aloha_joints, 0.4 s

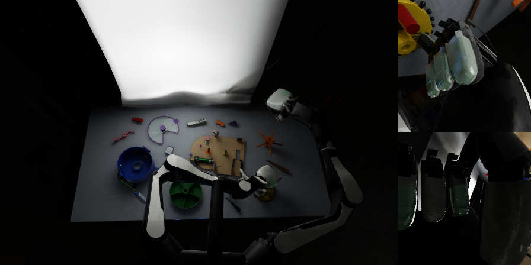R joints 7 -55 88 33 -41 -121, 539 -273 209, -25 34 -91, -82 -57 1, 0, tips 44 82 60, 46 61 67, 19 76 -1, 32 72 -13, 47 73 -29. L joints 27 -120 69 90 41 -20, 243 -246 27, -30 -27 -91, 67 -74 0, 36, tips 14 -102 67, 19 -42 74, 9 -76 -4, 27 -74 -14, 44 -77 -30. Camera -31 42 1209, 42 2 -91, 5 -100 0
[0.478, -2.096, 1.206, 1.575, 0.723, -0.352, 0.39, 0.014, -0.102, 0.067, 0.019, -0.042, 0.074, 0.009, -0.076, -0.004, 0.027, -0.074, -0.014, 0.044, -0.077, -0.030, 0.127, -0.964, 1.539, 0.584, -0.719, -2.110, 0.00, 0.044, 0.082, 0.060, 0.046, 0.061, 0.067, 0.019, 0.076, -0.001, 0.032, 0.072, -0.013, 0.047, 0.073, -0.029]

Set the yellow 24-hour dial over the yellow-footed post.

[0.489, -2.112, 1.220, 1.598, 0.735, -0.364, 0.36, 0.014, -0.102, 0.067, 0.019, -0.043, 0.074, 0.009, -0.076, -0.004, 0.027, -0.074, -0.014, 0.044, -0.077, -0.030, 0.127, -0.964, 1.539, 0.584, -0.719, -2.110, 0.00, 0.044, 0.082, 0.060, 0.046, 0.062, 0.067, 0.019, 0.076, -0.001, 0.032, 0.072, -0.013, 0.047, 0.073, -0.029]
